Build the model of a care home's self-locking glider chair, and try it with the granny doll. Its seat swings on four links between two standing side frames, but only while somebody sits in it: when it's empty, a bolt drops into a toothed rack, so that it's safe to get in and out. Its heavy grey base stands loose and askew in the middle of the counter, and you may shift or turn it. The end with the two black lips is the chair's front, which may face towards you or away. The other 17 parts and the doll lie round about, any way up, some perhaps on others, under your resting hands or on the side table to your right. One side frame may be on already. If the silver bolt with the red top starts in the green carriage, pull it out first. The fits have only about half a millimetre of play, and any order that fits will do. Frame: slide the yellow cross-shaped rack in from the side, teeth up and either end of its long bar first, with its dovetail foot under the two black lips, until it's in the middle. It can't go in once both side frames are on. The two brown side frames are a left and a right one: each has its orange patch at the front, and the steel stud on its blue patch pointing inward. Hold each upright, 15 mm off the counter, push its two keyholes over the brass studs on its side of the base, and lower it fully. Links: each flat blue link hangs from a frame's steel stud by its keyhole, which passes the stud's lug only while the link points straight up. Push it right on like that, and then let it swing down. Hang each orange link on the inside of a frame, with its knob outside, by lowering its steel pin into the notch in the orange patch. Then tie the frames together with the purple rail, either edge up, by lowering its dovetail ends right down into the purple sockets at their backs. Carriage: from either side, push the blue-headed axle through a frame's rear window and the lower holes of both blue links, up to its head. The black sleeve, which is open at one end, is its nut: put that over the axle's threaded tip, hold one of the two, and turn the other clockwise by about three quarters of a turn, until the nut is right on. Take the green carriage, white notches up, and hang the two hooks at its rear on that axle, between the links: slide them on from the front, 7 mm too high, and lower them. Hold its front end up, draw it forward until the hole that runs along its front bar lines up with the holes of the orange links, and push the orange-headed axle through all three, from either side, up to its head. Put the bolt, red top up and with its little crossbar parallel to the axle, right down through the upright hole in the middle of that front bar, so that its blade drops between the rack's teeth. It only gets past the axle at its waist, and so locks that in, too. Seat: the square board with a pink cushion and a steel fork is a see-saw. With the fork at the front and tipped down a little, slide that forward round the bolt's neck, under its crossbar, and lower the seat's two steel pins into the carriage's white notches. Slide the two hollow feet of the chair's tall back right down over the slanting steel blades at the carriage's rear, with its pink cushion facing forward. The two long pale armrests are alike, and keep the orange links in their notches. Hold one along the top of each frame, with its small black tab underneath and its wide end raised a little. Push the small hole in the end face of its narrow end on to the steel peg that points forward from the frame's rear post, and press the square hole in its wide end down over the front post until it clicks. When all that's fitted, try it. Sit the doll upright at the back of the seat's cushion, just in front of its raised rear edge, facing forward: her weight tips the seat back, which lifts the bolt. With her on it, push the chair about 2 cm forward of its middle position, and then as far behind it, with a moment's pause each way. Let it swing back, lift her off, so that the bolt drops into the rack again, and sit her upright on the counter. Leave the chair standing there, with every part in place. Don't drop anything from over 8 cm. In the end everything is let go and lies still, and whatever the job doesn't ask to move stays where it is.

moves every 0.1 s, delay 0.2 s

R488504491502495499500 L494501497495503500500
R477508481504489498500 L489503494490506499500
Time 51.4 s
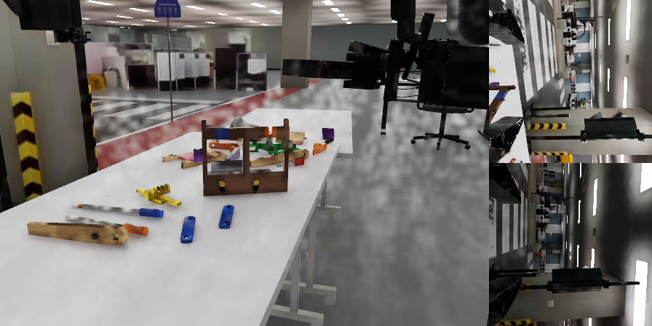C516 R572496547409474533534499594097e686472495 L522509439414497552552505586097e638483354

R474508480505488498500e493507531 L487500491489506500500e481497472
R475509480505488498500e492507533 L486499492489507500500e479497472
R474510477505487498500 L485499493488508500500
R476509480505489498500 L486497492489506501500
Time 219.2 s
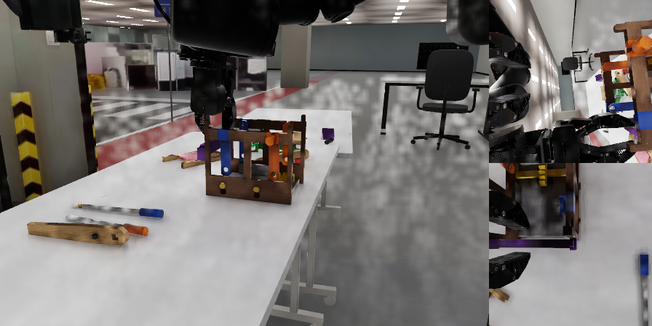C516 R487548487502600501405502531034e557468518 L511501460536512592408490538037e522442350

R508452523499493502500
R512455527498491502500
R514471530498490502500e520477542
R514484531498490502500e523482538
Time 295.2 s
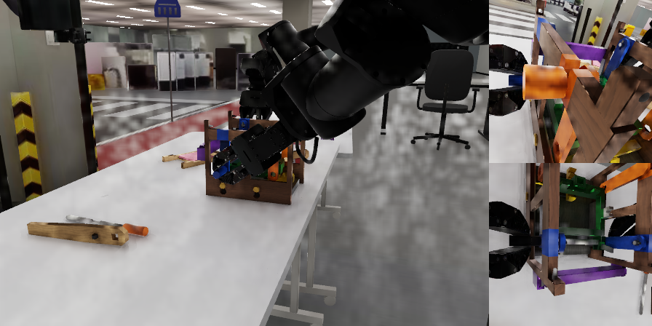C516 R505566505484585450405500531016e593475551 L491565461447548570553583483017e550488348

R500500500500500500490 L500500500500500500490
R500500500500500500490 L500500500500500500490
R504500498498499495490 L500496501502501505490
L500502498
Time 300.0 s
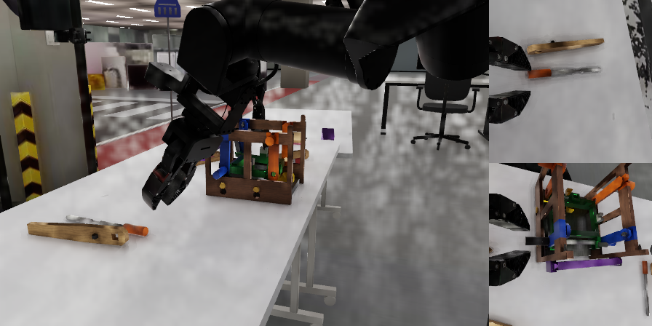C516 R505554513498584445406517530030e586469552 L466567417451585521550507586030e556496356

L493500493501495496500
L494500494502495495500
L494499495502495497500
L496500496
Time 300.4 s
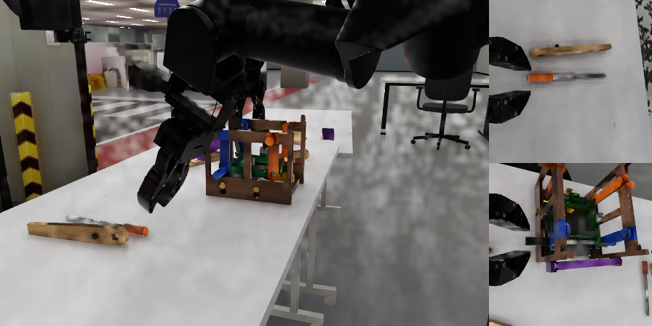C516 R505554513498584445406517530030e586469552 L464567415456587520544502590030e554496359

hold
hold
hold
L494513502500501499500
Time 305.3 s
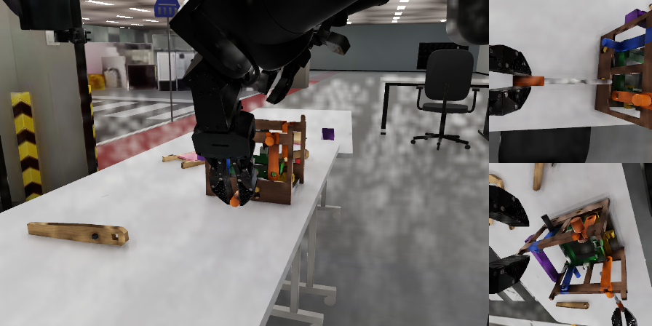C516 R517530506448579468458444429042e618450568 L502564412512587547597500474016e549466329

R513496474505484509500e504504499
R513497474505484508500e503506499
R512496473505484508500
R511497473505483508500
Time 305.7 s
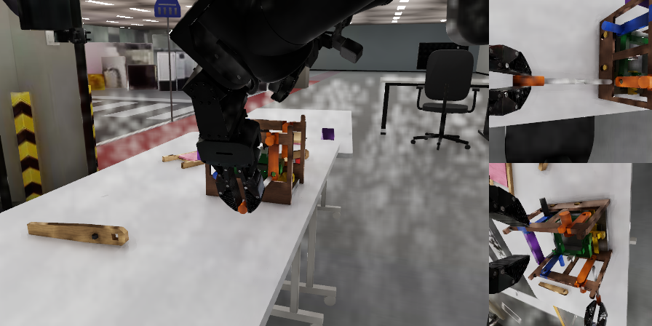C516 R521528496446575462484447417042e620450568 L504566412516587546595499469016e549467330

R512499472505482507500
R512501473506483506500
R511502474506483506500
R511503474506482506500
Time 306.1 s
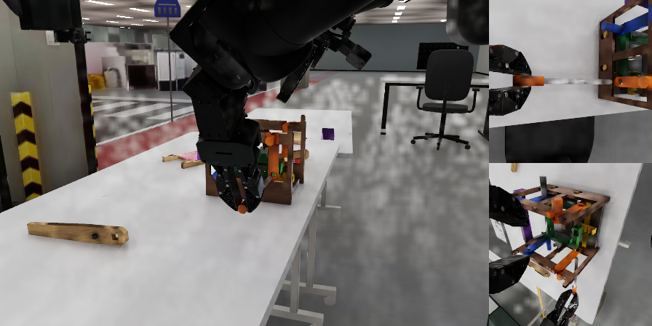C516 R526528486448573456511454412042e618453567 L504566412516587546595499469016e549467330

R510506476507482505500
R509507476507482504500
R508508479507483504500
R506510482508483504500
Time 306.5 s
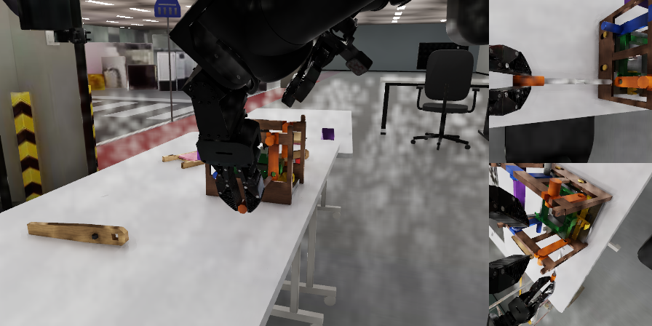C516 R530530476454574450537465414042e613456566 L504566412516587546595499469016e549467330

R505512484509483503500
R503512485509483502500
R500514488509483502500e474513487
R498515490510483502500e473513486
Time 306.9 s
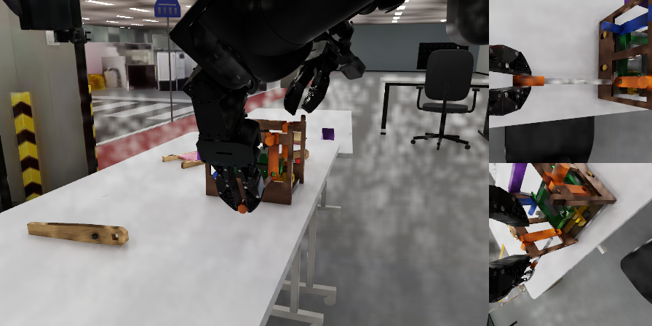C516 R533534469463578449560478423042e603460563 L504566412516587546595499469016e549467330

R496516493510485501500
R494516495511485501500
R492518499512484501500
R490519500512484500500
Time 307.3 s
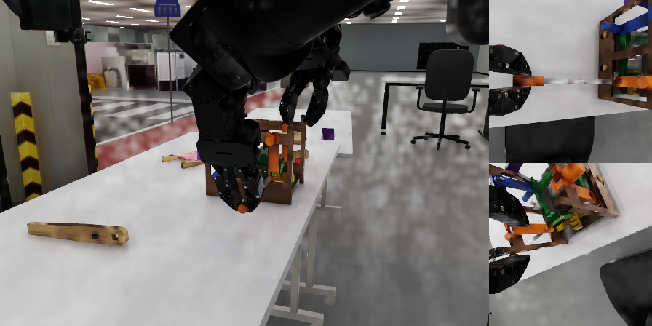C516 R532541466473585454577491437042e591464557 L504566412516587546595499469016e549467330

R487520504512486500500
R487519505511488500500
R491515506509492500500
R493512505507494500500
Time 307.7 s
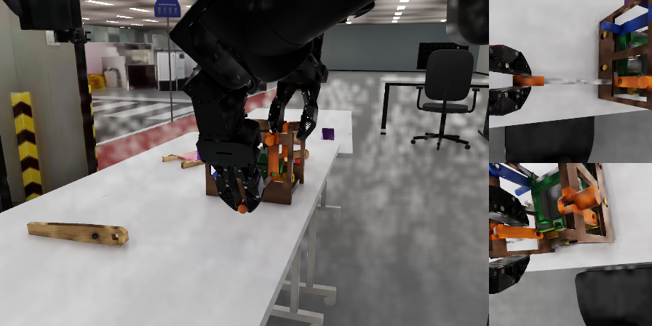C516 R527549466481591464589501454042e579464550 L504566412516587546595499469016e549467330

R493510505505495500500
R494509505505496500500
R495508504504497500500
R496506502503497499500
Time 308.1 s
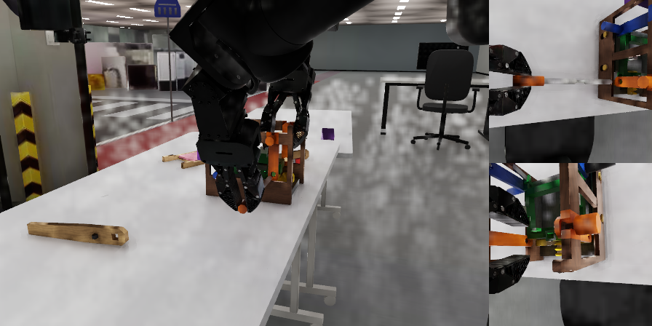C516 R523554468483594472593505463042e572462545 L504566412516587546595499469016e549467330

R496506503503497500500
R496505502503497500500
R497506502503497499500
R497504502
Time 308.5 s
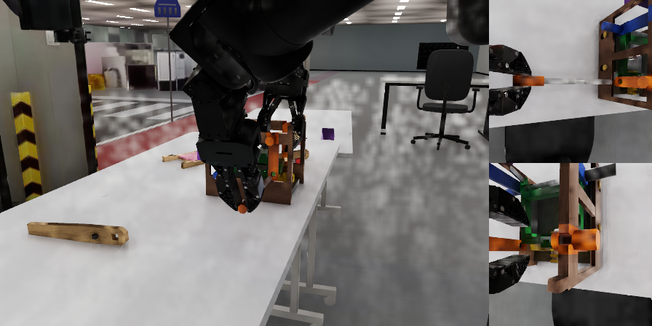C516 R521556469484596475594507467042e569461543 L504566412516587546595499469016e549467330

R499502502
hold
hold
hold
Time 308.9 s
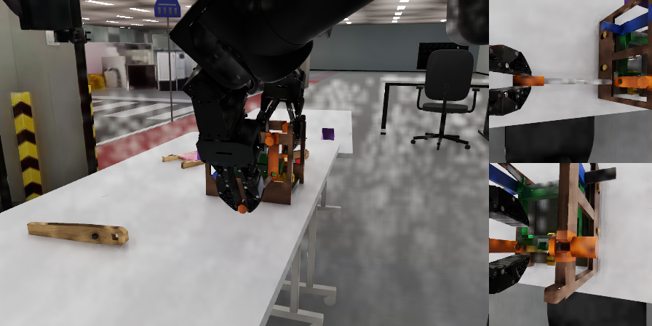C516 R520557470485596477595507469042e568461541 L504566412516587546595499469016e549467330

hold
R498514497
R496525495
R501521496
R501517497
R498517496
R502513496
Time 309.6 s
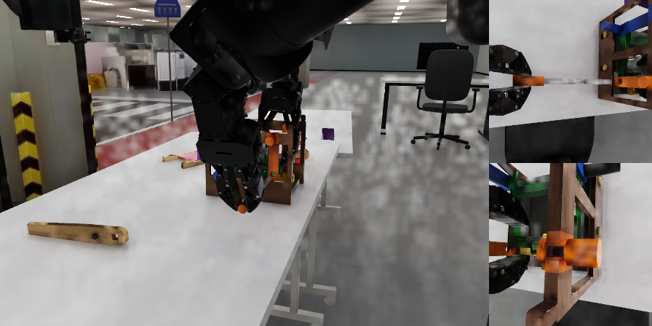C516 R518564469485596477595508469042e567464539 L504566412516587546595499469016e549467330

R502511497
R500510497
R501510498
R502506498500501499460
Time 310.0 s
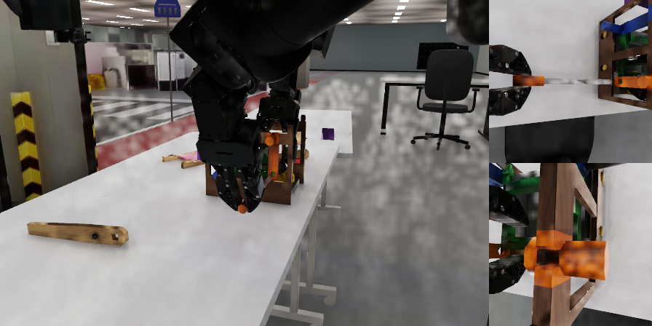C516 R517569468485596477595508469042e566466537 L504566412516587546595499469016e549467330

R502502498500501500460
R501500499499500500469
R501500499499500500483
R501500499500500500483
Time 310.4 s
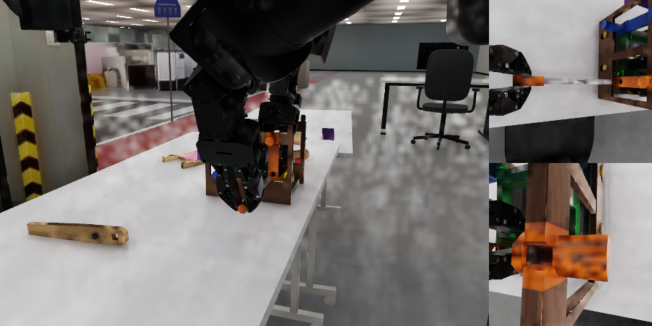C516 R518571467485596477595507468018e566467536 L504566412516587546595499469016e549467330

R501500499500500500483
R503499498500500499490
R505498498499500498490
R505497497499499497490
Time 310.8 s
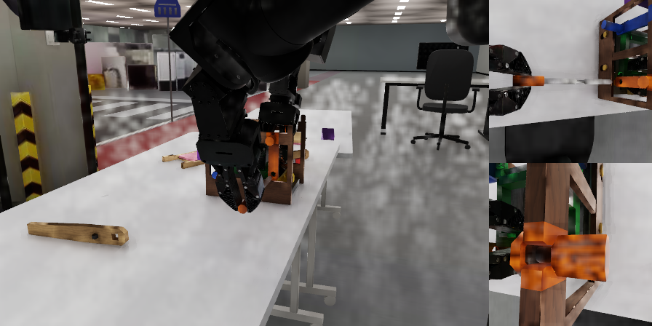C516 R518571467485596477595507468018e567467536 L504566412516587546595499469016e549467330

R505497498499500497490
R505497498500500497490
R505497499500500497490
R503498499
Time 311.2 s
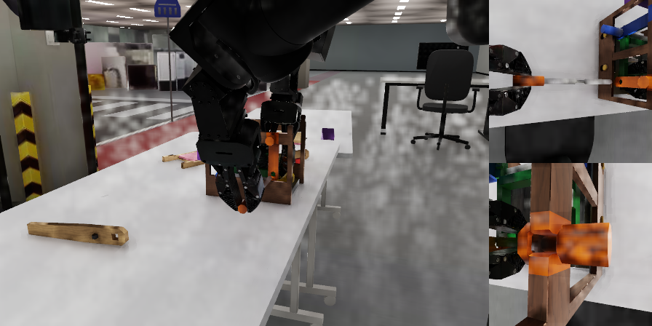C516 R520570466489596476595503468018e566466536 L504566412516587546595499469016e549467330

hold
hold
hold
hold
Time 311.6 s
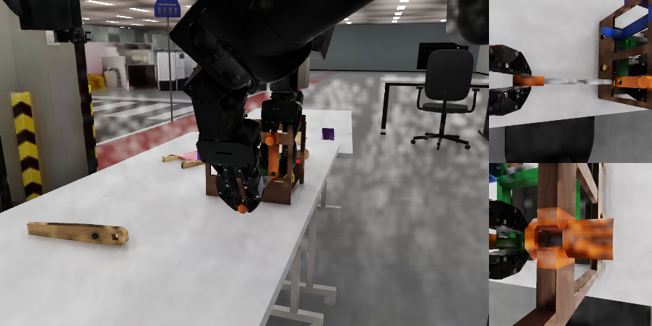C516 R521569466491597476595501469018e566466536 L504566412516587546595499469016e549467330

L501500503
L501500506
L502500508
L502500508500501501490
L502500508
L503500508
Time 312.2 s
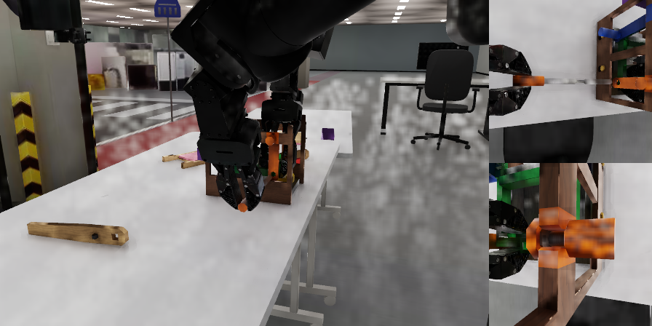C516 R521569466491597476595501469018e566466536 L504566414516587546595499469016e548468331

L503500508
L503500508
L504500508
L504500508
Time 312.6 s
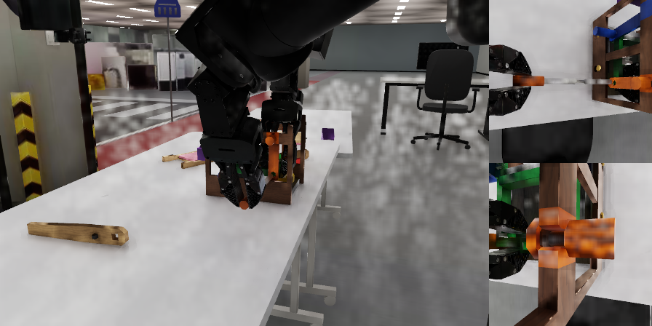C516 R521569466491597476595501469018e566466536 L505566417515587546595500469016e548469332

L503500505
L502500505
L502500506
L503500508
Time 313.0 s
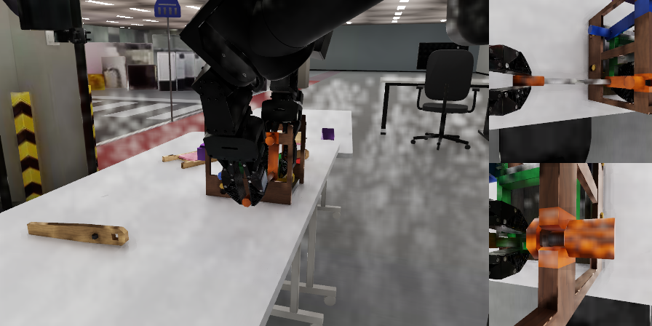C516 R521569466491597476595501469018e566466536 L506565419515587546595500469016e547470333

L503500507
L502500507
L502500507
L503500507
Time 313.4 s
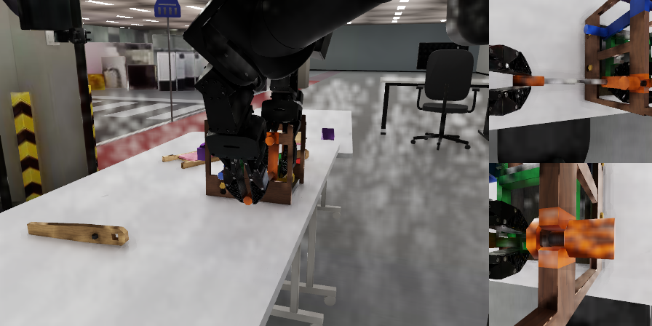C516 R521569466491597476595501469018e566466536 L507565422515587546595500469016e547471334

L503500507
L503500508
L503500508
L503500507
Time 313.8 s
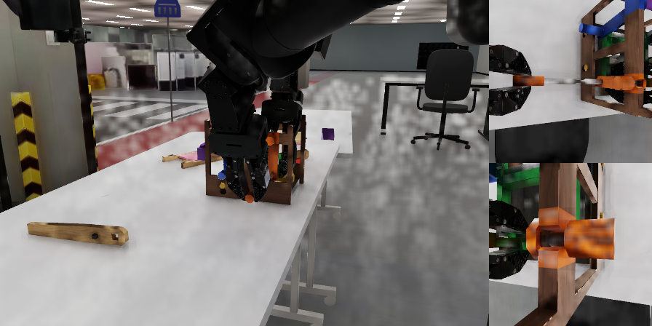C516 R521569466491597476595501469018e566466536 L508566425515587546595500469016e546472335

L503499507
L503499508
L503500508
L503500508
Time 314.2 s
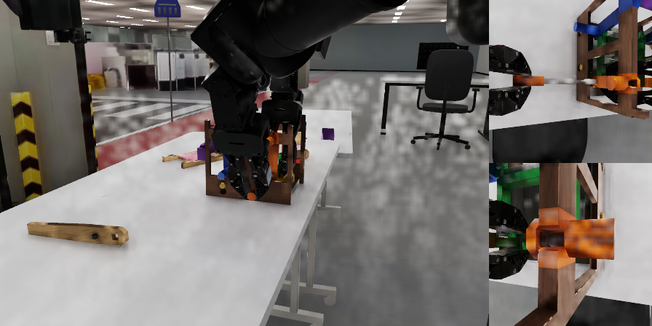C516 R521569466491597476595501469018e566466536 L509565427515587546595500469016e546473336

L503500508
L503499508
L503499507
L502500507
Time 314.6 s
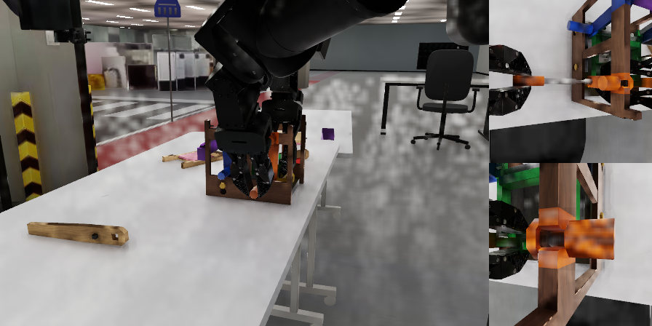C516 R521569466491597476595501469018e566466536 L510565430515587546595500469016e545474338

L503500508
L503500509
L503499508
L503499508
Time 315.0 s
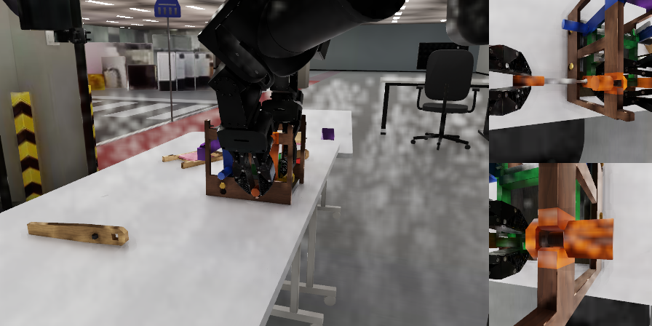C516 R521569466491597476595501468018e566466536 L510566433515587546595500469016e545475339

L503500508
L503500509
L503499508
L503499507
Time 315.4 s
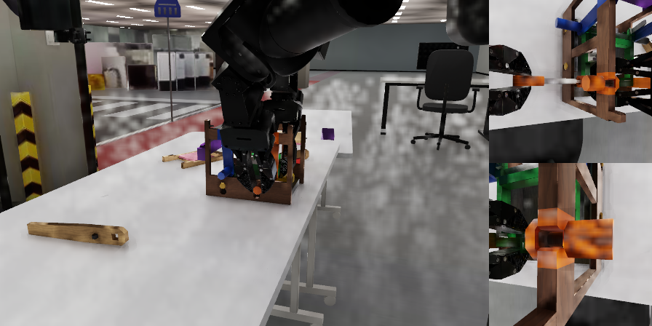C516 R521569466491597476595501468018e566466536 L511566436515587546595500469016e544477341

L503500508
L503500508
L503500508
L503500507
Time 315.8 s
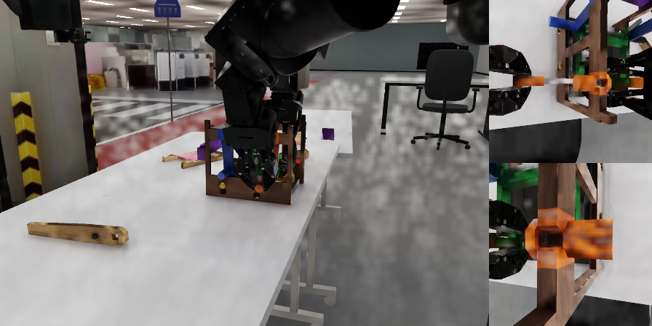C516 R521569466491597476595501468018e566466536 L512565439515587546595500469016e544478342

L502499506
L502499506
L502499507
L503499508
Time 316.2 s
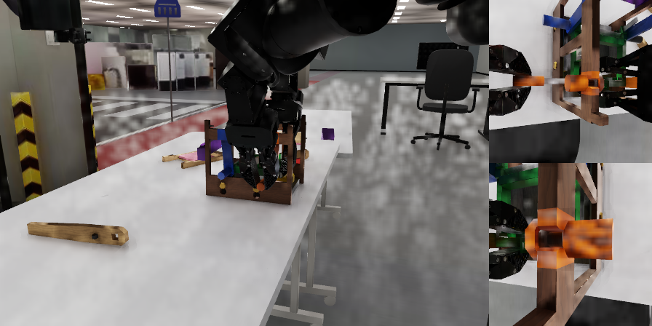C516 R521569466491597476595501468018e566466536 L513566441515588546595500469016e543479344

L503500508e502507505
L503500508e502507505
L503499508
L503499507
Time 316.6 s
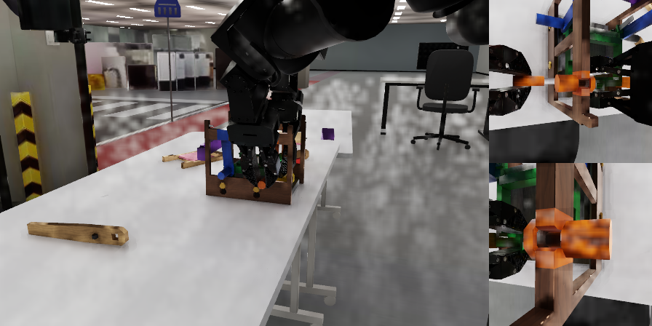C516 R521569466491597476595501468018e566466536 L514566444515588546595500468016e543480346

L503499508
L503500508
L503499508
L503499508
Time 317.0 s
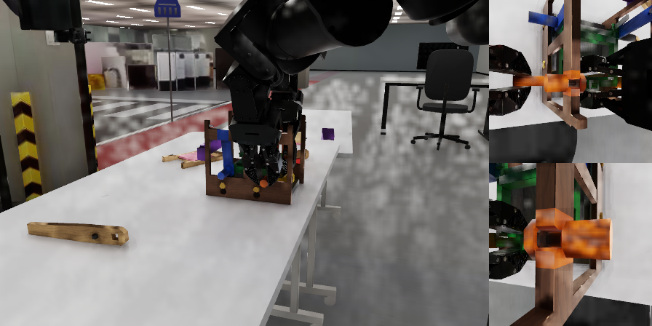C516 R521569466491597476595501468018e566466536 L515566447515588546595500469016e543482348

L503499508
L503499508
L503500508
L502500506
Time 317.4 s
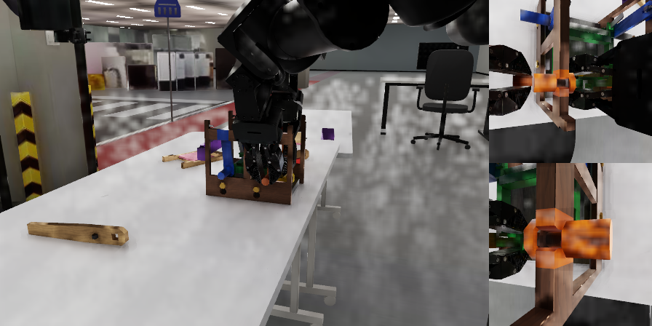C516 R521569466491597476595501468018e566466536 L516566449515588546595500469016e543483350

L501499503
hold
hold
hold
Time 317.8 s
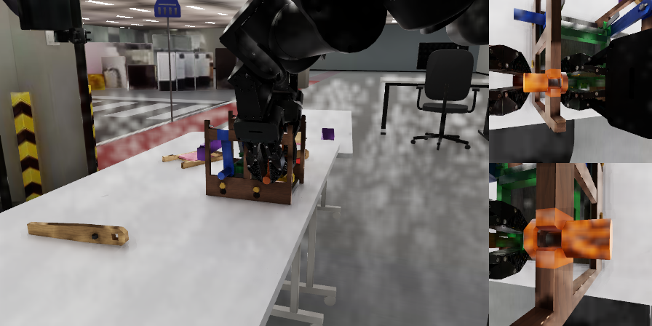C516 R521569466491597476595501468018e566466536 L516566451515588546595500469016e543484351

R500500500500500500525
R500500500500500500525
R500500500500500500522
R500500500500500500509
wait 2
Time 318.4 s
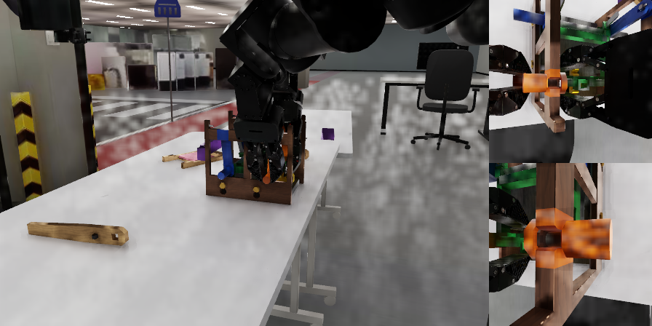C516 R521569466491597476595501468040e566466536 L516565451515588546595500469016e542483351

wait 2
R501490502
R502479505
R500467509
R500461511
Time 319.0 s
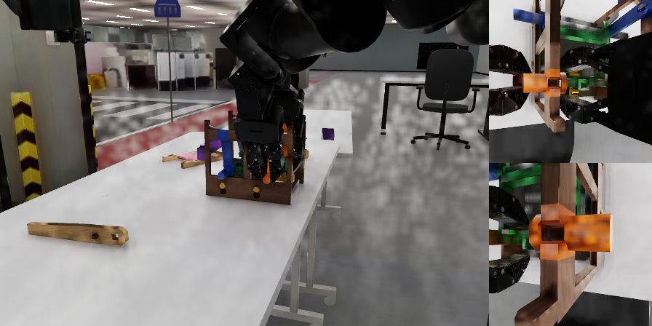C516 R522567466492597476595500469041e566465537 L516565451515588546595500469016e542483351

R500458511
R500458511
R500457511
R501457511
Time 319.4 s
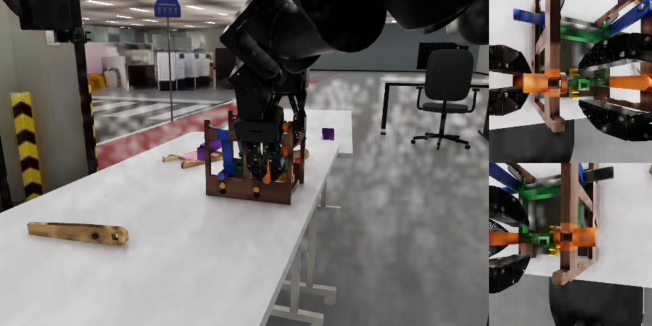C516 R524552470492597476595500469041e567457543 L516565451515588546595500469016e542483351

R499474507
R498491503
hold
hold
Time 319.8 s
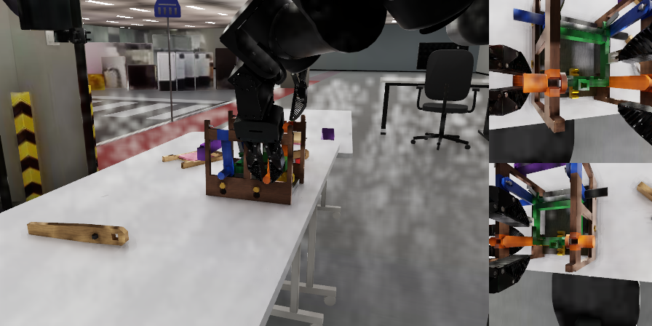C516 R524539473491597476595501469041e569451547 L516565451515588546595500469016e542483351

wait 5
L500500501
L501500502
L501500502
L501500502
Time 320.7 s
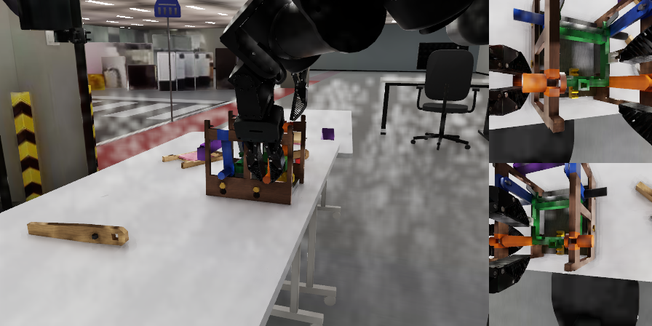C516 R524539474491597476595501469041e569451547 L517565452515587546595500469016e542484351

hold
hold
hold
hold
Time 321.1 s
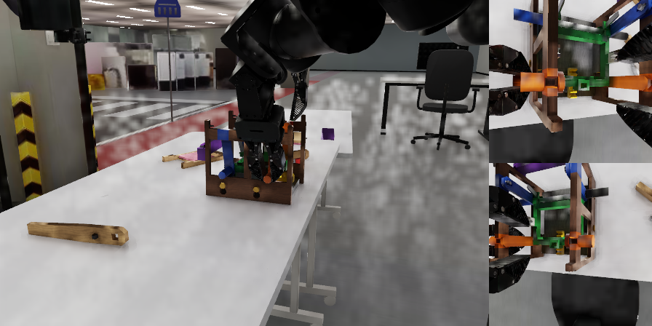C516 R524539474491597476595501469041e569451547 L517565452515587546595500469016e542484352

L500500500500500500521
L500500500500500500521
L500500500500500500518
L500501499500500500507
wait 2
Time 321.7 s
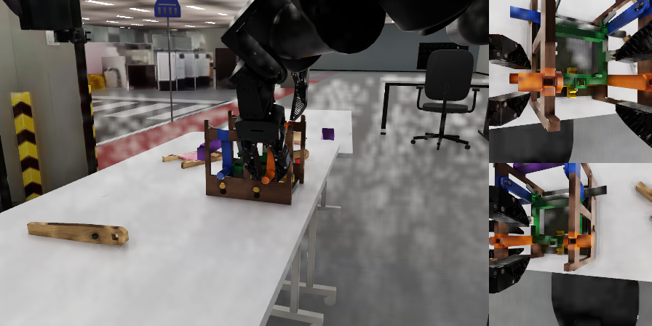C516 R524539474491597476595501469041e569451547 L517565452515587546595500469035e542484352

hold
hold
R514495496497501495487 L499495496
R527490491494501490487 L498489493
R529488490493501490490 L497486493
